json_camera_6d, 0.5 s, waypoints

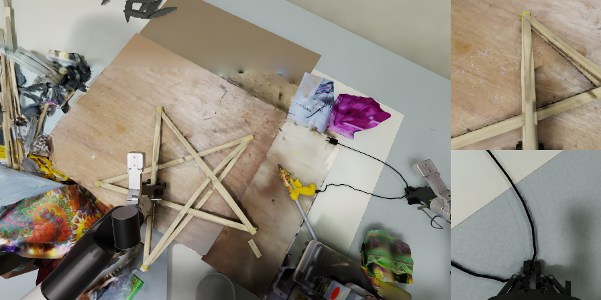R 644 141 870, 8 -17 98, 90 -42 -14, 7. L -240 110 830, -3 -30 95, 100 2 3, 23. Camera 859, 4 -25 -97
{"right": {"position": [0.644, 0.141, 0.870], "rotation": [-0.438, -0.891, -0.121, 0.895, -0.421, -0.145], "gripper": 0.007}, "left": {"position": [-0.240, 0.110, 0.830], "rotation": [0.025, -0.955, -0.296, 0.999, 0.016, 0.033], "gripper": 0.023}}

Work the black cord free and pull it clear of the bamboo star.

{"right": {"position": [0.644, 0.140, 0.870], "rotation": [-0.442, -0.888, -0.125, 0.894, -0.425, -0.144], "gripper": 0.026}, "left": {"position": [-0.240, 0.110, 0.830], "rotation": [0.025, -0.955, -0.296, 0.999, 0.016, 0.033], "gripper": 0.042}}
